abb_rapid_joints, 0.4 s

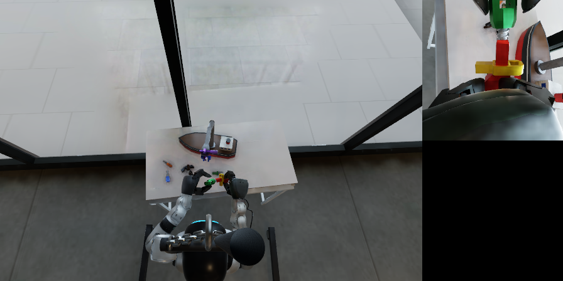R joints 11 -4 12 -30 -64 15 -1, 274 -92 118, 48 57 -67, 83 -4 56, 16, tips -28 73 131, -23 91 128, -57 44 58. L joints -7 23 -32 -28 12 20 21, 257 -15 176, 13 -97 -19, 86 2 50, 34, tips 24 56 122, 24 94 126, 50 34 46. Camera 26 -8 1100, 42 -2 -91, -2 -100 1
T_ROB_R: MoveAbsJ [11.0,-4.3,12.1,-29.7,-64.2,15.0,-0.6], vmax, fine, tool0;
T_ROB_R: g_MoveTo 16.3;
T_ROB_R: Set_thumb [-28.3,73.3,130.7];
T_ROB_R: Set_index [-23.1,91.0,127.7];
T_ROB_R: Set_middle [-57.2,43.9,57.7];
T_ROB_L: MoveAbsJ [-7.1,23.3,-32.4,-27.8,12.3,20.3,21.4], vmax, fine, tool0;
T_ROB_L: g_MoveTo 34.0;
T_ROB_L: Set_thumb [24.3,55.8,122.2];
T_ROB_L: Set_index [24.0,94.1,126.3];
T_ROB_L: Set_middle [49.7,34.2,46.3];

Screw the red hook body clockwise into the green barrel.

T_ROB_R: MoveAbsJ [12.0,-4.1,13.0,-30.1,-63.6,14.8,-1.0], vmax, fine, tool0;
T_ROB_R: g_MoveTo 0.0;
T_ROB_R: Set_thumb [-28.3,74.0,130.3];
T_ROB_R: Set_index [-23.2,91.5,127.9];
T_ROB_L: MoveAbsJ [-6.9,23.5,-33.3,-29.1,12.7,20.8,21.0], vmax, fine, tool0;
T_ROB_L: g_MoveTo 40.4;
T_ROB_L: Set_thumb [24.2,56.0,122.2];
